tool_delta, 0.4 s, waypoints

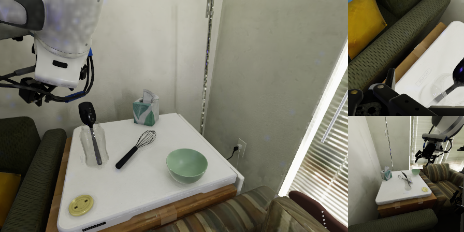R -314 168 438, -54 72 43, 46 -18 87, 88. Camera 484, 2 44 90, 100 -4 0

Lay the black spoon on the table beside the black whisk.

R464553517486505529500
